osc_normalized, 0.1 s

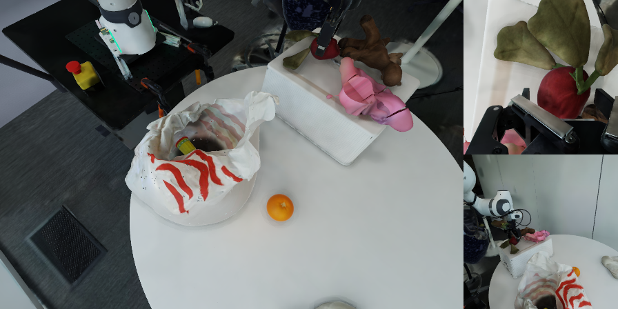R 558 279 207, 0 0 -100, -20 98 0, 88. Camera 723 -310 614, -30 34 -89, 75 66 0

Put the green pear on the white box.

[-0.001, 0.001, 0.013, 0.000, 0.000, 0.000, -1.00]
